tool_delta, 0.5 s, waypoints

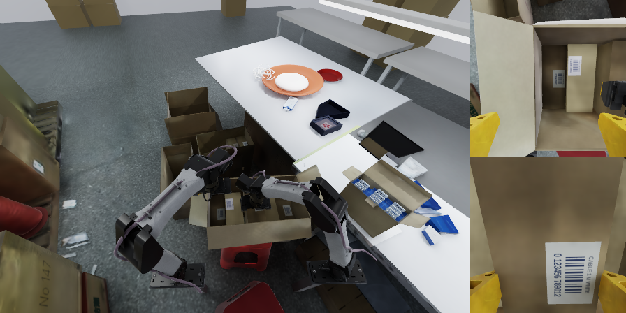R 74 861 389, -1 99 13, 100 0 8, 81. L -111 675 381, -9 96 28, 99 6 9, 94. Camera 869, -2 77 63, 100 3 0

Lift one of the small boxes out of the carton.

R530493410507510501495 L500500500500500500500
